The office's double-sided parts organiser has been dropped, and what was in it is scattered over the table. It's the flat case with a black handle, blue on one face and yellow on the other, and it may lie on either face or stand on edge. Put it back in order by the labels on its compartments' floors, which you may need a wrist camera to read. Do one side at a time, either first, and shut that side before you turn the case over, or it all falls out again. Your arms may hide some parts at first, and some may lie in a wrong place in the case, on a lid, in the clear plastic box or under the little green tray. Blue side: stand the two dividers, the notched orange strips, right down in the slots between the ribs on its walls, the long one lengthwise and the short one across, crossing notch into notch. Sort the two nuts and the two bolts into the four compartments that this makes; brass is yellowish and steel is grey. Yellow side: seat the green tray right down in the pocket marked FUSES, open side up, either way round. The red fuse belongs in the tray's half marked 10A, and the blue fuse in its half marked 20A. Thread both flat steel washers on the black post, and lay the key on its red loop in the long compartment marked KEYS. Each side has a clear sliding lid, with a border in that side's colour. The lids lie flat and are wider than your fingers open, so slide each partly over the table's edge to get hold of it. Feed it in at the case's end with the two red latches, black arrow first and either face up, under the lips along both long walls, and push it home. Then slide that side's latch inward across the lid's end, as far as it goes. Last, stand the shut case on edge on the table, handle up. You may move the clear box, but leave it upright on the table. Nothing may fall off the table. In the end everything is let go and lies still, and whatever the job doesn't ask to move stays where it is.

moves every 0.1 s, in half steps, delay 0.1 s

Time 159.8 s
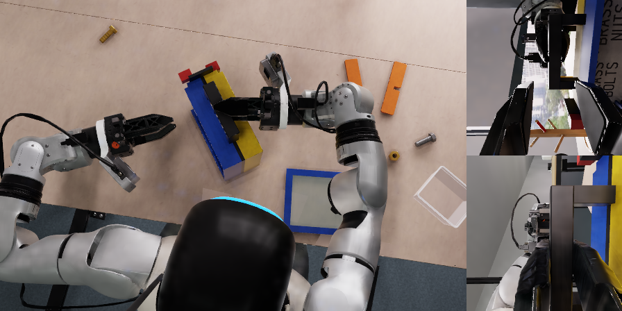C579 R493693300400500502500600498016e546679265 L477691294597501525499600498034e420680246

R491500498
R491500498
R491500498
R494500500
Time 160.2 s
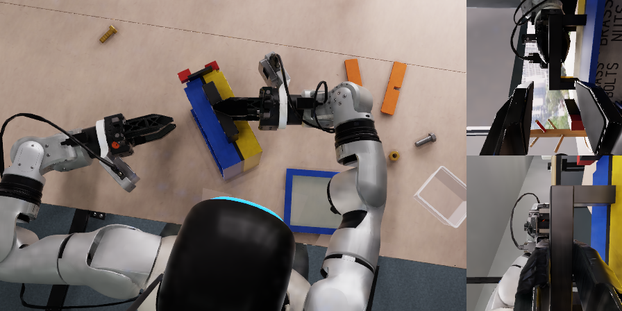C579 R492693300400500502500600498016e546679265 L477691294597501525499600498034e420680246

hold
hold
hold
hold
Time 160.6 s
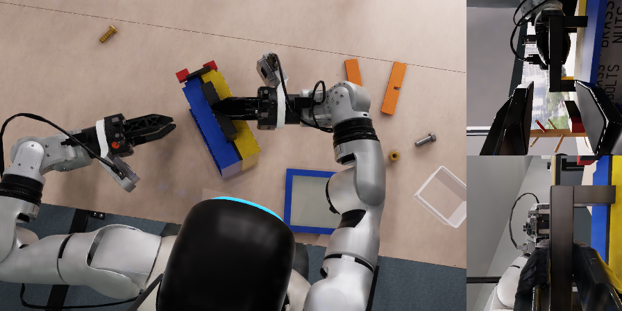C579 R492693300400500501500600499016e546679266 L477691294597501525499600498034e420680246

R499500498500500500516
R499500498500500500516
R499498498500500500513
R502492501
R502496501
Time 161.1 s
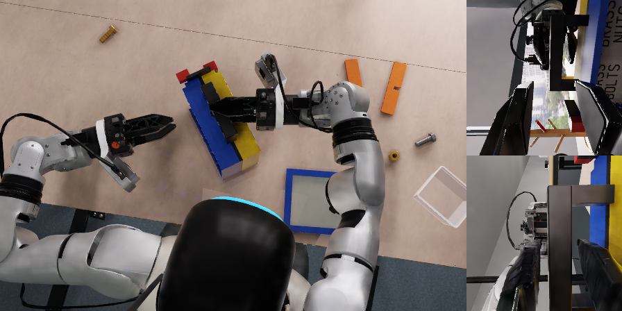C579 R491693299400501501501600499030e546679265 L477691294597501525499600498034e420680246

R502498501
hold
L526502509
L549506517500502500500
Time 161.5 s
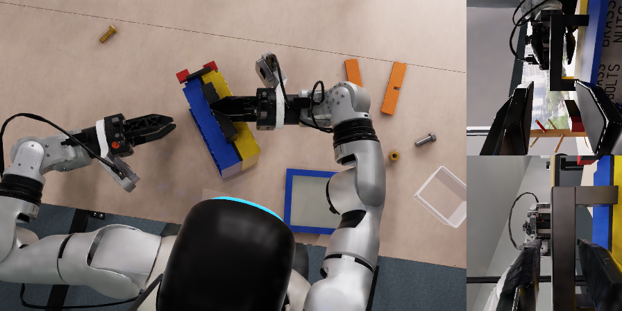C579 R491693299400501501501600499030e546679265 L478691294597501525499600498034e421680247

R521502500 L570508523499504498500
R538500501 L567512520498506499500
R535508500 L545512511
R534508500 L538512507494502500500
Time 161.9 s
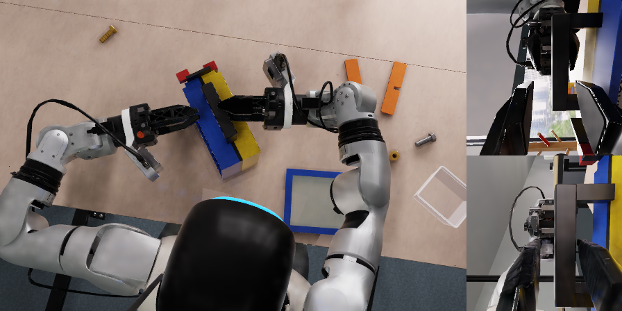C579 R495692299400499502499600499030e547678265 L488691298598501522499600500034e423683252

R535506500 L535508506
R538506501 L537502505
R525508501 L524502503
R520506502 L520500502
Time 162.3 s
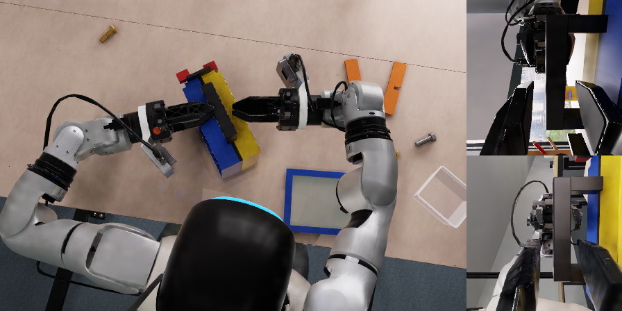C579 R501692299400499501498600498030e548676265 L493693299598502521499600499034e424685255

R520504502 L519498501
R522504504 L521496500
R521506502 L521496500
R521506502 L520496502
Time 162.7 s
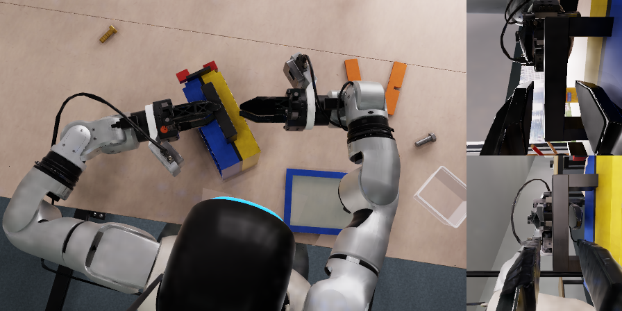C579 R503692299400498501498600498030e549675265 L496693300598502522498600498034e425686256

R521504502 L519498501
R516504504 L515498500
R511504503 L510496499
R507506504 L508496498
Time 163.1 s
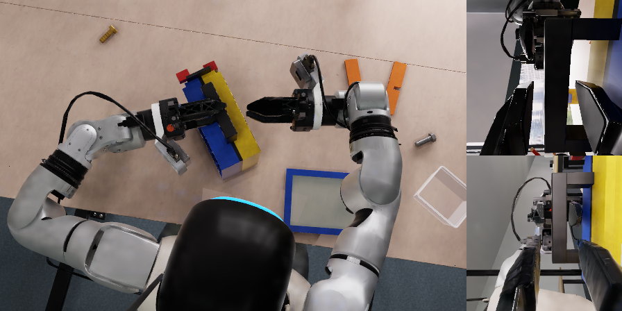C579 R506692299400498501498600498030e549675266 L498693300598502522498600498034e426687257

R503504503 L506496498
R503504503 L506494498
L505496496
L503496497
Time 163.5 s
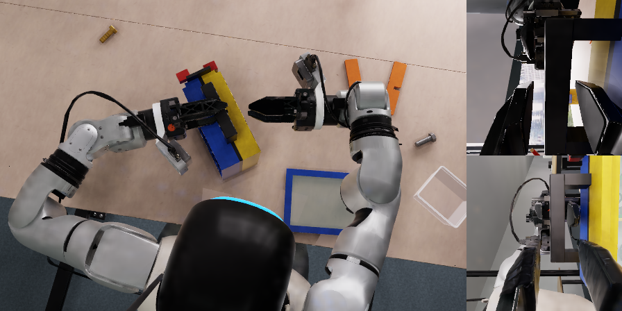C579 R507693299400499501499600498030e549674266 L498693301598502521499600498034e427688258

L503498497
hold
hold
L500500500500500500466
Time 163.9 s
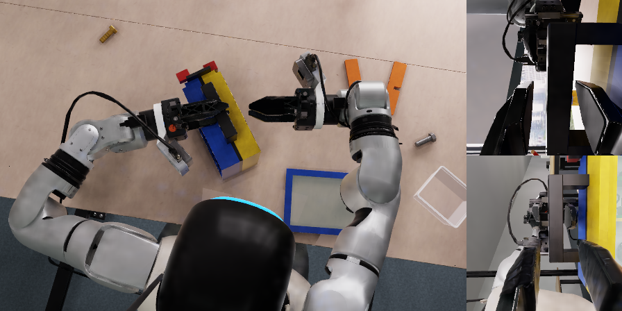C579 R507693299400501501501600499030e549674266 L499692300598501521499600498034e427688258

L500500500500500500466
L500500500500500500479
L500498500502500499485
L500498500502500499485
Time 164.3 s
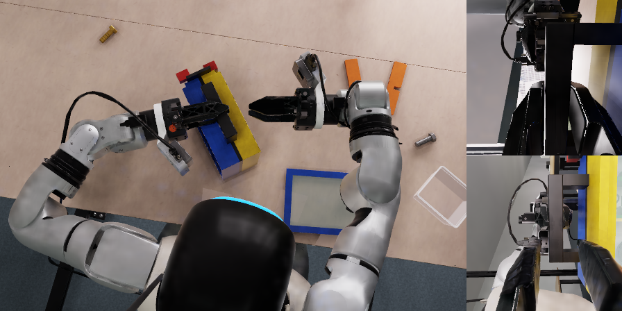C579 R507693299400501501501600499030e549674266 L499693300598502521499600498016e427688258

L500498500500500500485
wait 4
R516508499509502489514
R534514500520506475514
R546516501526506469508 L503480510491494505490
R544514501526506469500 L506462519485488511490
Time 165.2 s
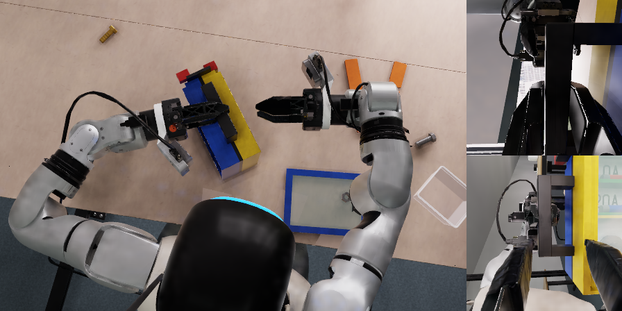C579 R511695300401512504512599505043e553673264 L499693300598503522498600497016e427687258

R544518499524506468500 L511466530476482518490
R548520500524508468500 L513474538472478517490
R548520500524508468500 L517484541469476516490
R548520500523508466500 L515500537467476521490
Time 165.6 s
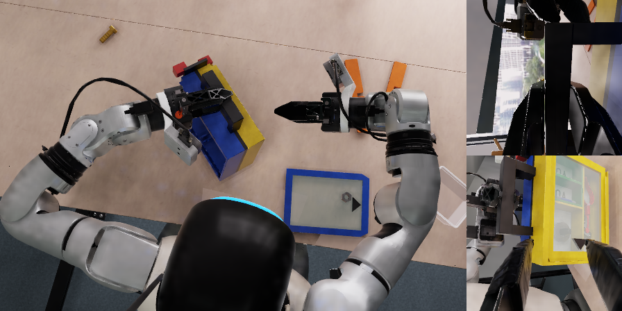C579 R520699300406532511534593518044e561672259 L500690305594519530486597482016e426682261

R548522500519508465500 L511506536467476521490
R550522499518508463500 L507508536467474522490
R551524501516510464500 L504514534467474522490
R552526501514510462500 L502516533467474522490
